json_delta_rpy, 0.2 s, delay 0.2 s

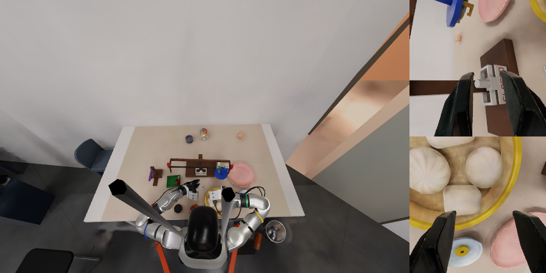R 251 -105 113, 29 5 -96, 94 18 29, 54. L 298 47 156, 60 -71 -37, -46 7 -88, 25. Camera -71 -6 1077, 63 2 -78, 3 -100 0

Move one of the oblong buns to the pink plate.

{"right": {"position": {"x": -2.4, "y": 0.0, "z": -4.8}, "rotation": {"roll": -2.8, "pitch": 1.1, "yaw": 1.4}, "grip": 0.72}, "left": {"grip": 0.31}}
